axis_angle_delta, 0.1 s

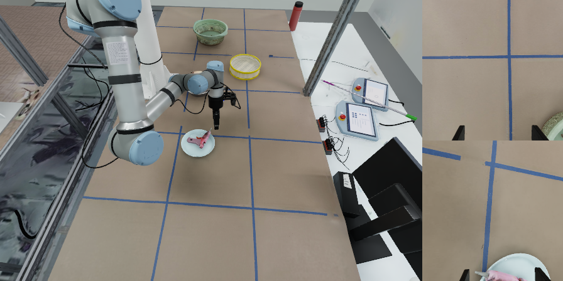R 405 -399 101, 4 -28 -96, 8 -96 28, 87. L 479 852 244, 4 2 -100, -4 -100 -2, 87. Camera 422 -1139 995, -3 58 -82, 100 6 0

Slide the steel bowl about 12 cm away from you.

right position: -8.1 11.2 0.0; rotation: 0.81 -0.59 0.02 4.8; gripper: 8.8
